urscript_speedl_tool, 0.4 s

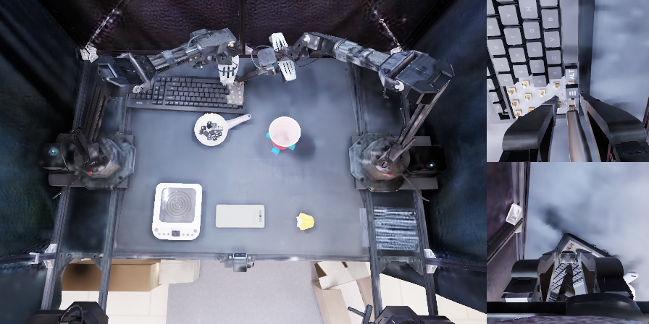R 69 904 564, -55 83 10, 31 31 -90, 23. L -52 953 554, -2 100 0, 5 1 100, 23. Camera 1004, -1 97 25, 100 1 0

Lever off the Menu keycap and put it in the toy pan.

speedl(in_tool([-0.007, 0.003, 0.000, -0.01, -0.01, -0.02]), a=5) # right
rq_move(255) # right
speedl(in_tool([0.002, 0.001, 0.002, 0.00, 0.00, 0.00]), a=5) # left
rq_move(154) # left
